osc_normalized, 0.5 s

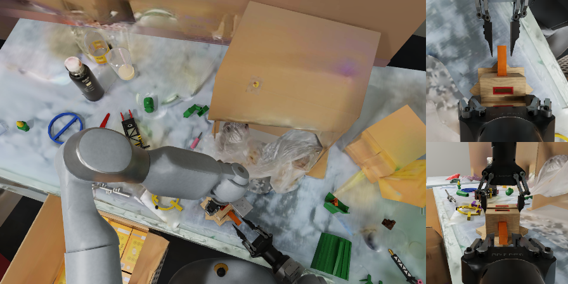R 275 -51 45, 73 64 -24, 66 -75 -1, 32. L 339 3 48, -1 3 -100, -65 76 2, 77. Camera 151 36 1158, 34 -1 -94, -4 -100 0

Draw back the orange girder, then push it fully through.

[0.048, 0.042, -0.016, 0.000, 0.000, 0.000, 0.45, -0.009, 0.014, 0.002, 0.006, 0.003, 0.004, 0.32]
